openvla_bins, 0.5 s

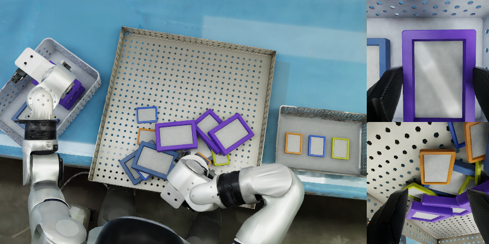R 38 99 901, 19 -3 98, -78 -61 13, 61. L -318 -103 941, -36 -10 93, 60 -79 15, 65. Camera 966, 0 -19 -98

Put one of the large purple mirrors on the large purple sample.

129 132 150 135 133 126 179 128 132 146 139 122 132 155
